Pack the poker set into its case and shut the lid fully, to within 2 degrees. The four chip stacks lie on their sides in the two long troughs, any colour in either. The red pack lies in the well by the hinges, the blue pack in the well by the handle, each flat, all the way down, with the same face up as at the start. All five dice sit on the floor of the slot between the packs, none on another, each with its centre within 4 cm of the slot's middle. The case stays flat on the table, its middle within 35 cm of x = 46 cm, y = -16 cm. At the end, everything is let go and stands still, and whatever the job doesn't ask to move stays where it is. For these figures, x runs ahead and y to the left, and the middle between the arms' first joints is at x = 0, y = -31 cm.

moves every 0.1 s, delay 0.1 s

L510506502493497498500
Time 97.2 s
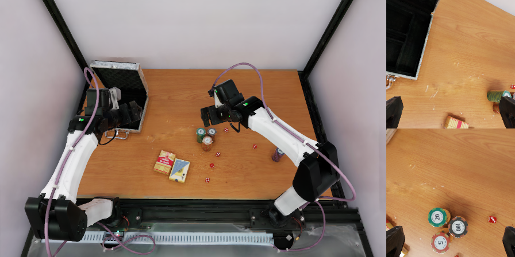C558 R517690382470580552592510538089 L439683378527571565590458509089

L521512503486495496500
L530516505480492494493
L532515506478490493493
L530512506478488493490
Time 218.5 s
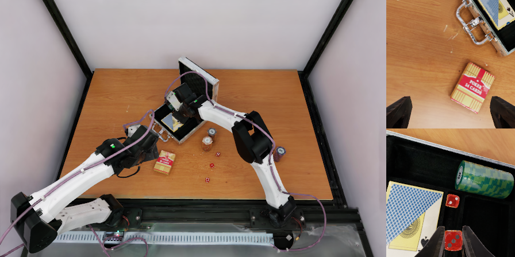C558 R481722408465580549558477578014 L451701348499585552597488521072

R495496515510509501490 L504504490496507499500
R495497515509509501490 L504504489496507500500
R495495515509508502490 L503503490497506499500
R496492514509507502490 L503503490497506500500
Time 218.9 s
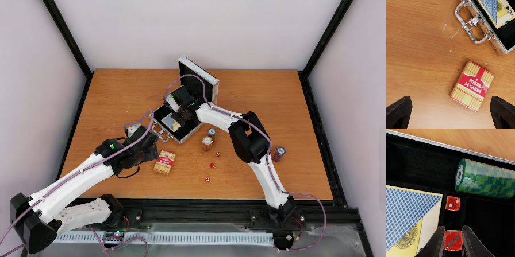C558 R480726408468579552561475575014 L451701348500586552597488521072

R496488513509506502490 L503503490497506499500
R496486513509506502490 L504504491497506500500
R496486512509505502490 L504504491497506500500
R496487511508505502490 L504504491496506500500
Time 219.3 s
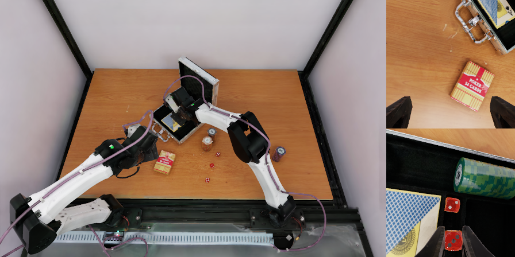C558 R480726409469579553562475574014 L451701348500585552597488521072

R496487511508505502490 L504504491496506500500
R497487510508505501490 L504504491497506500500
R497487511508504501490 L504504491497506500500
R497487510508504501490 L504504491497506500500
R497487510508504501490 L504504491497506500500
R497487511508504501490 L504504491497506500500
R497487511508504501490 L503503492497505499500
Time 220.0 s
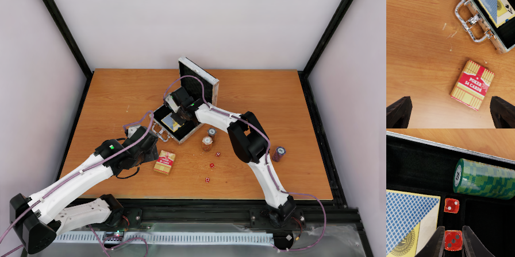C558 R480726409469579553563475574014 L451701347500586551597488519072

R496487510508504501490 L502502495497503499500
R497487510508504501490 L501501497
R497487511508504501490
R497487510508504501490
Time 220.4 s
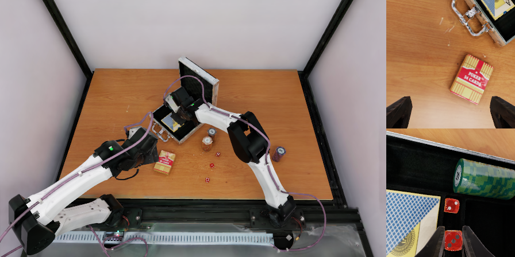C558 R480726409469579553563475574014 L452701346502587550598488516072

R497487511508504501490
R497487511508504501490
R497487511508504501490
R497487510508504501490
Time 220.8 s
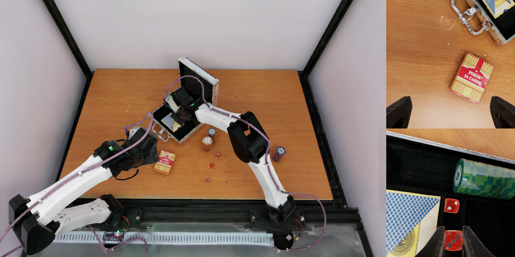C558 R480726409469579553563475574014 L452702345503587549598488516072

R497487510508504501490
R497488509507504501490
R497489509506504501490
R498490508506503501490
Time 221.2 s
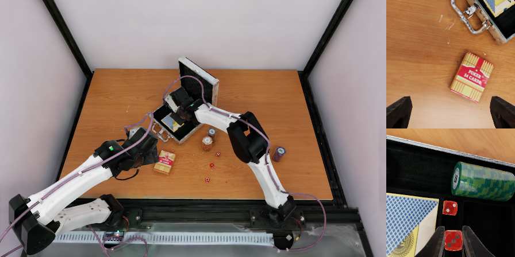C558 R480726410469578555563474573014 L452702345503587549598488516072

R498490508506503502490
R498492507505503501490
R499492507505503501490
R499493506505503501490
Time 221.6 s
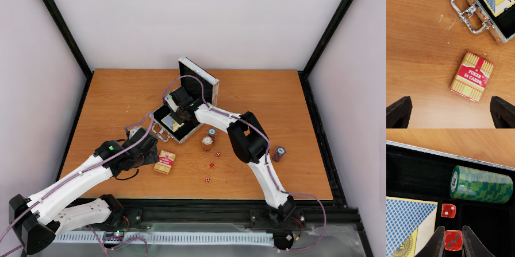C558 R479725410469577556563473573014 L452702345503587549598488516072

R499493506505503501490
R501495504505505501490
R502498502505507501490
R503498501505507501490
R504502500504506500490
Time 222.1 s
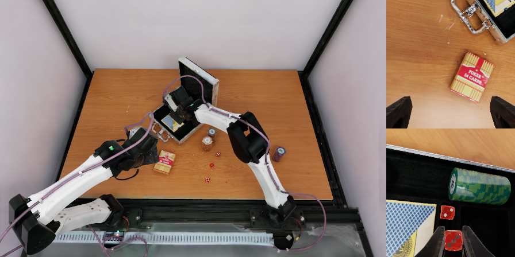C558 R479725411469576557565473571014 L452702345503587549598488516072

R504503500504506500490
R504500502504506500490
R504500502504505500490
R503501502504504500490
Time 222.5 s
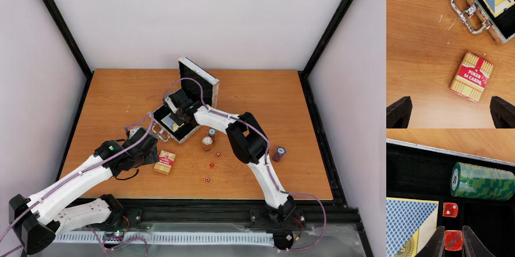C558 R479726410470576558566473570014 L452702345503587549598488516072

R503501502504504500490
R504501502504504500490
R503500502504504500490
R503500502503503499490
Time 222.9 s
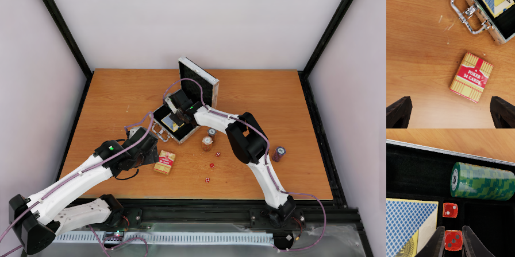C558 R479727410470576558567473569014 L452702345503587549598488516072

R503499502503503499490
R503498502503503499490
R503498502503503499490
R503498502503503499490
R503498502503503499490
R503498502503503499490
R503499501503503500490
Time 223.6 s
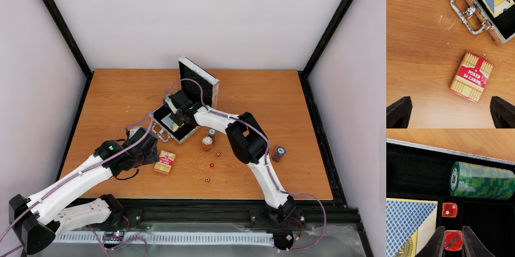C558 R479727410471575559567473569014 L452702345503587549598488516072

R502499501503502500490
R501499500
R502498500
R502497501
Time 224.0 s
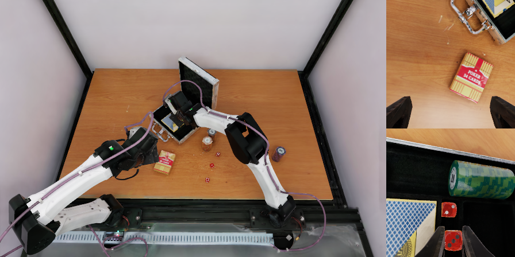C558 R480728410472575560568471567014 L452702345503587549598488516072

R502496501
R502496501
R502496501
R502496501
R502496501
R502496501
R501495501
R501494502
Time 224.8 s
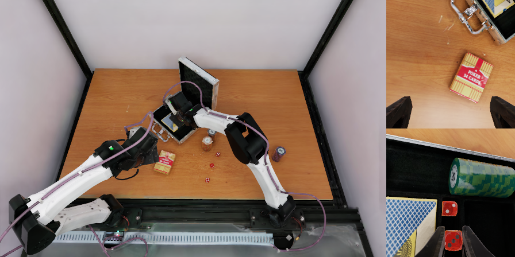C558 R480728410472575561568471567014 L452702345503587549598488516072

R501494502
R501494502
R500497501
R500500500501500501490
R499500499500500503490
R497501498499500504490
R497501496497499504490
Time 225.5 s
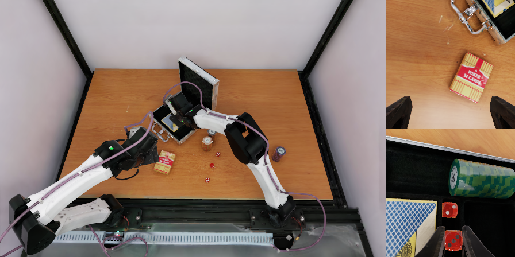C558 R479728410471573562569471567014 L452702345503587549598488516072

R496502493496499504490
R497503494493498506490
R498505494491498509490
R499506495489498511490
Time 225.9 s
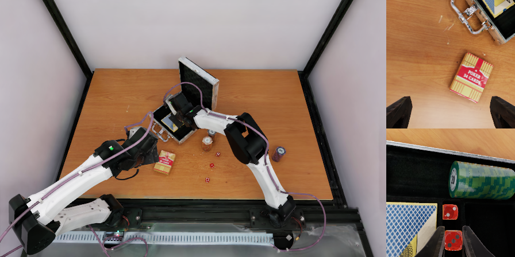C558 R479729410470573562570473566014 L452702345503587549598488516072

R498507494488497513490
R499508493487496514490
R499509492486496514490
R498508493490496511490
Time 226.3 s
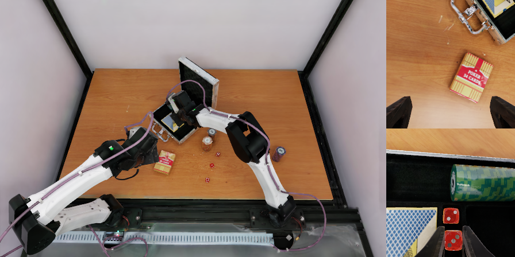C558 R478729411463573558573485567014 L452702345503587549598488516072

R498508494493496508490
R497508496495496504490
R496508497496497502490
R497507497496497501490
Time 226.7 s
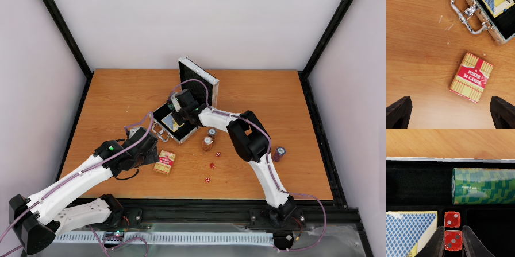C558 R478729412457571556573491567014 L452702345503587549598488516072

R498507498496497501490
R499507499496497501490
R498507498496497501490
R498507498496497501490
R498507498496497501490
R498507498496497501490
R498507498496497501490
R498507498496497501490
R498507498496497501490
R498507497496497500490
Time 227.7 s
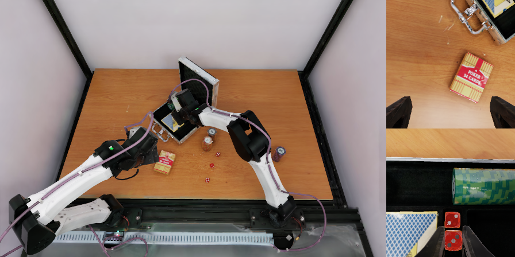C558 R478729412456571555573493568014 L452702345503587549598488516072

R499507497497498499490
R499506496497498499490
R500507496498499499490
R500507496
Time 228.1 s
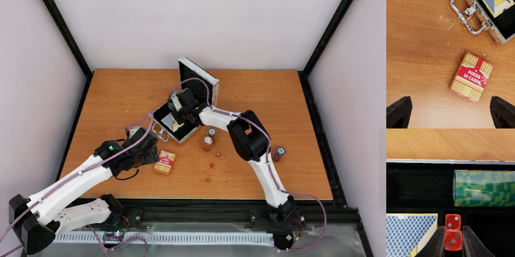C558 R478729412455571554572494569014 L452702345503587549598488516072

R500507496
R500507497
R501507497
R501507497
R501507497
R500507497
R500507497
R501506497
R501506497
R501506497
R501506497
R501506497
R501506497498499498514
R501506498498499498509
R501506498498499498507
R502506498
R503506499
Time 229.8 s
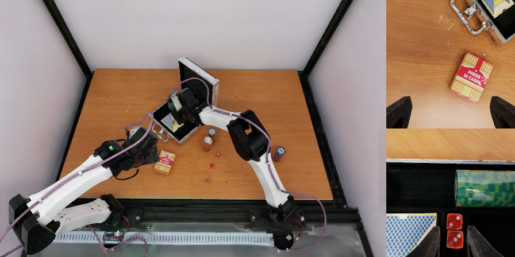C558 R477729412454572553572495569023 L452702345503587549598488516072

R503506499
R503505499
R502491497 L505501501500506504500
R501476496499501498500 L511502502499512508500
R501473496 L512502502500513509500
R506460493500504499500 L513501503500515510500
R509448489502507501500 L513500502501516510500
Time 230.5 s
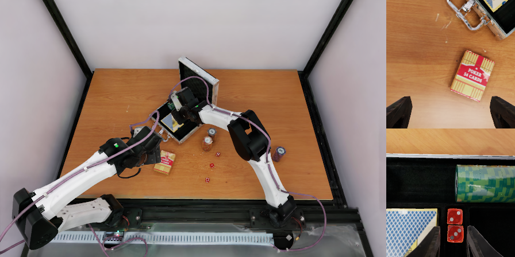C558 R478729411456575550572495569023 L454703346501589546599494509072

R512435486503509502500 L514499504501517510500
R519431480505511503508 L514500504501518511500
R526434476507512502508 L514501504501518511500
R533445473506513501506 L515500504501518511500
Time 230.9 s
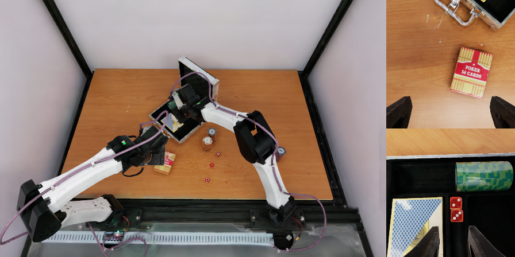C558 R481720406459576550575498566027 L457704346499589545600503494072

R526460483506511501500 L512499503502513508500
R529467486506511501505 L512499503502513507500
R534472486506512501505 L512499504502514508500
R542472482506513501500 L514499505502516509500
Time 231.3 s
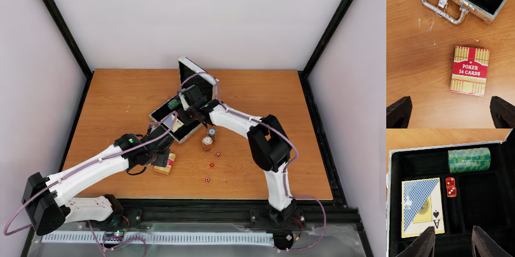C558 R489714398463577552580498561033 L460705347498590544598511482072

R546464489509514502505 L516500505501517510500
R548459498511514504500 L516500504501518510500
R551462504511515504500 L516499504501518510500
R540468510510513503500 L512499503502514508500
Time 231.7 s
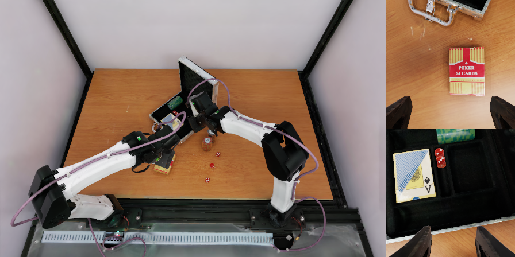C558 R501712390468579553584497555039 L464705348496590543592520467072

R541471512509512502500 L512499503502514508500
R541472511509512502500 L512500503502514509500
R551474509509513502500 L515500504501516510500
R541473509509511502500 L512500502501513508500
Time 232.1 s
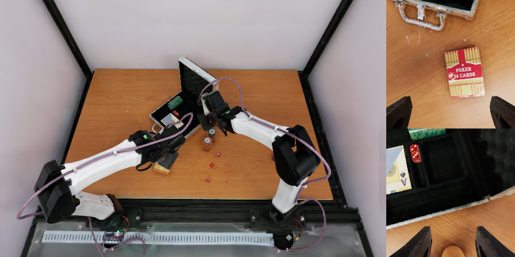C558 R512710391473578556588497547039 L467706349494590543586526456072

R540471510509510502500 L511500502501513508500
R540473511509510502500 L511500501501514508500
R549476509508511501500 L513500502501516510500
R540477508508509501500 L510500501501513508500
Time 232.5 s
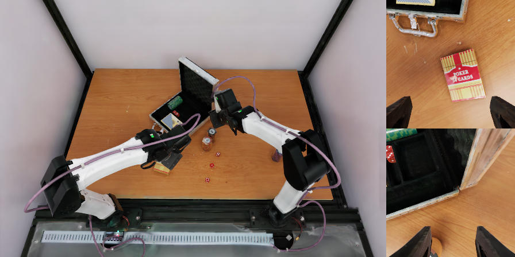C558 R524708393477577559592498539039 L470706350493590543578532446072

R538476508508508501500 L510501501501514509500
R538477508507507500500 L511501501500515510500
R545479508507508500500 L514501502500516511500
R552479510507510499500 L515502502500518512500
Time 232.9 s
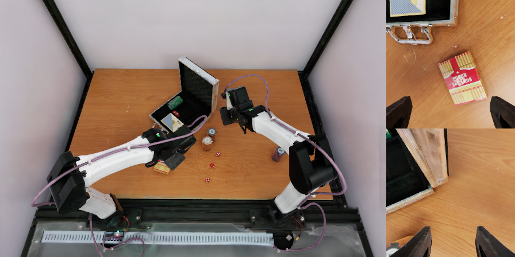C558 R535706396481576562595498531039 L473707351492590544568537437072

R552480508506509499500 L513502501500520513500
R542481506506507499500 L511501500500518512500
R543482506505507499500 L513501501500520514500
R544482506505508498500 L514502501499521515500
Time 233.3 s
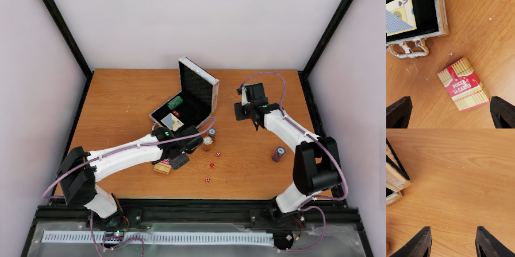C558 R549704399487576564598498521039 L478708352490589544554542427072

R535482504505506498500 L510502500499517513500
R535480505506506498500 L510503499499519514500
R534479506506506498500 L511503499499521516500
R536478507506506498500 L515503500499524517500
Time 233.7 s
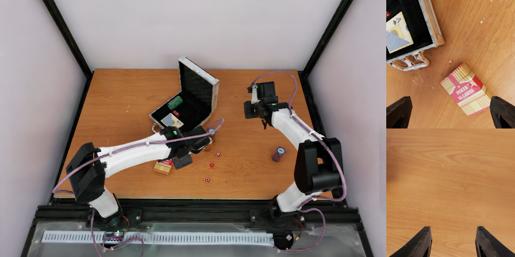C558 R559705401492576564599498515039 L482709353488589545537546419072

R536477508506507498500 L517504500499525519500
R530476509507505498500 L516505500499526519500
R525475510507504498500 L515504500499526520500
R521476510507503498500 L515504501499526520500
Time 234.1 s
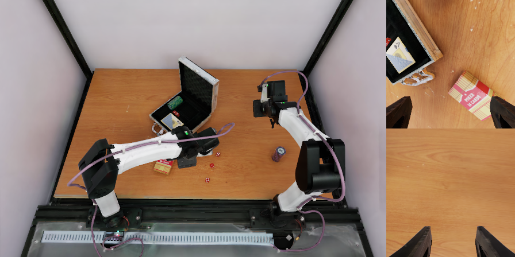C558 R568704401495577564600499509039 L488710355486587546511548413072

R519478509507503498500 L515503501499526520500
R514480508506503498500 L515503501498526520500
R512482507505502497500 L515504500498527520500
R510482507505502497500 L515504500498527520500
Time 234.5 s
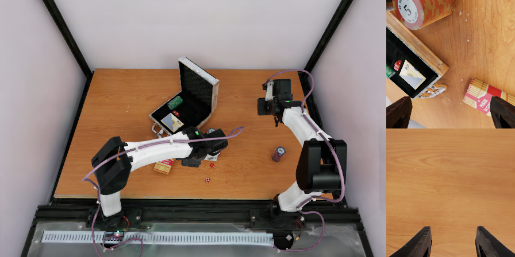C558 R572703402496576565600499507039 L494712357484586549484547413072

R509483507505502497500 L514505499498527521500
R508484506505502497500 L514504500498527521500
R508485506505502497500 L515504500499527521500
R508485506505502497500 L515504500499527521500
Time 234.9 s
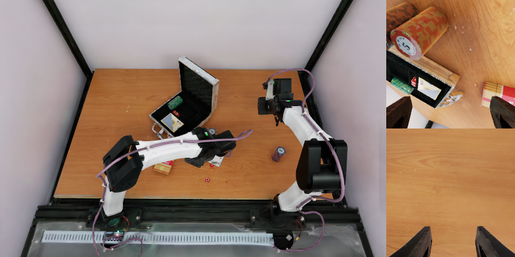C558 R572702403497576565600499507039 L500713358483584551457541419072

R508485506505502497500 L515505500499527521500
R508485506505502497500 L515505500498527521500
R508485506505502497500 L514505500498527521500
R507485506505501498500 L514505500498527521500
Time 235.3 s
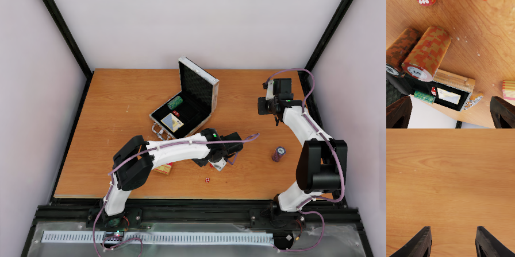C558 R572702403497576565600499507039 L506715360483582554434531432072

R506487505504501498500 L514505500498526521500
R505490503504501498500 L510504498499520517500
R503492502503501499500 L508504498499519516500
R503493501503501499500 L506504497499517515500
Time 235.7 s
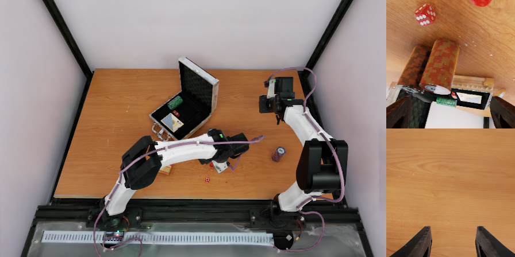C558 R573700404497575567600498506039 L511717362483581557418520447072

R502493502503501499500 L507503498499517514500
R503493501503501499500 L506503498499514512500
R503493501503501499500 L505505498499513512500
R502493501503501499500 L505505498500513511500
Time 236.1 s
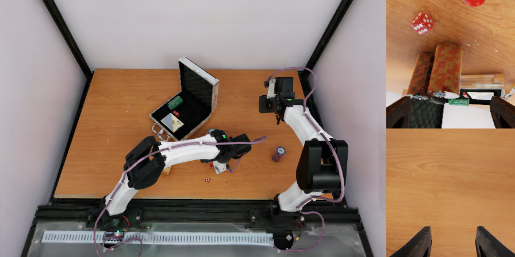C558 R573700404497575567600498506039 L513717362483580558410511458072

R502493501503501499500 L505506499500514512500
R502493501503501499500 L505506499500515512500
R502493501503501499500 L504505498500512509500
R502493501503501499500 L504503498500508506500
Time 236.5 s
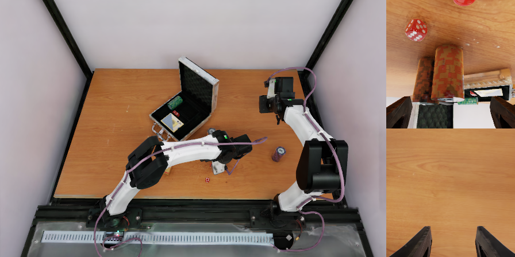C558 R573700404497575567600498506039 L513719363482579558405503467072

R502493502503501499500 L503502497501505504500
R502493501503501499500 L502502496501504503500
R501494501 L502502496501503503500
R501494501 L502502496501503503500
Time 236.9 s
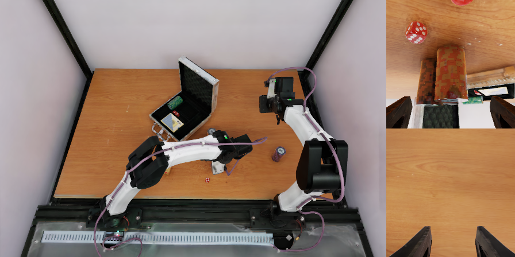C558 R574700404498574567600497506039 L514719364483579559404501471072

R501494501 L501502496501502503500
R501494501 L501502496501502503500
R501494501 L501502496501502503500
R501494501 L501502496501502503500
R501494500 L501501496501502502500
R501494500 L501501496
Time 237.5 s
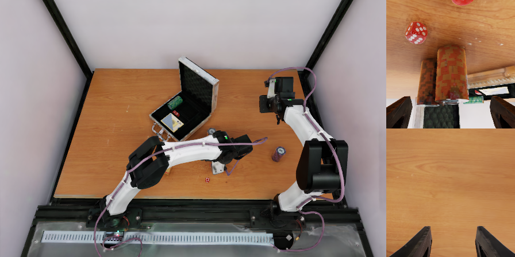C558 R574700404498574567600497506039 L514719364482578559404500472072

R500495501 L500500497
R500496500 L499500498
R501497500 L499500498
R500498500 L499501498
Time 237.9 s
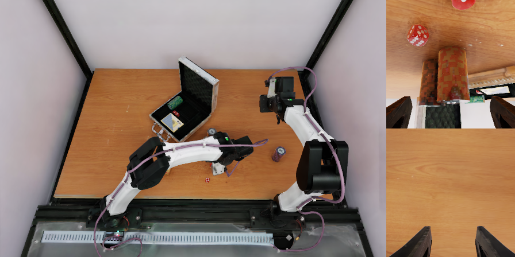C558 R574699404498574568600497506039 L515719363483578560404500473072

R500498500 L499501498
R500498500 L499501499
R500498500
R500498500 L498501499
L498501499
L498501499
L498501499
L498501499
L498501499
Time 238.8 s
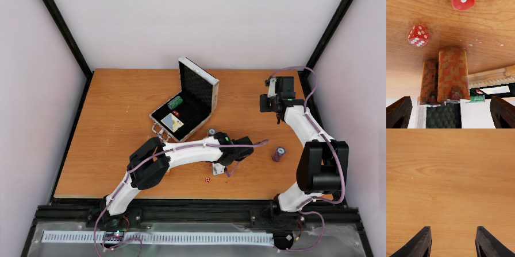C558 R574699405499573569600497505039 L515719363483578560404500473072

R500502499 L499501499
R500503499 L499501499
R500503499
R500503499 L496507506
R500503499 L494513512
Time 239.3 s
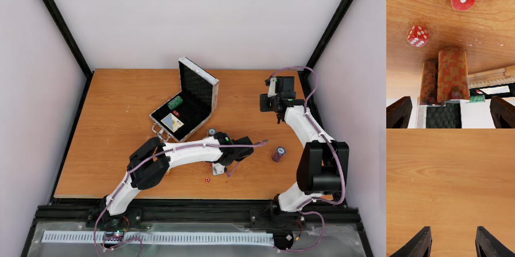C558 R574698405499572569600497505039 L515719363483578560404499473072

R500503499 L495512512
R500503499 L496513515
R500503499 L496512517
R500503498 L495516517
